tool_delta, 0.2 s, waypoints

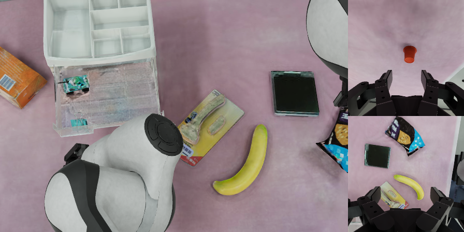R 255 552 349, 1 100 0, 10 0 -100, 85. L -218 780 232, -63 78 -1, 12 8 -99, 50. Camera 860, 0 89 45, 100 0 0

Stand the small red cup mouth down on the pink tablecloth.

L490501491499498500500
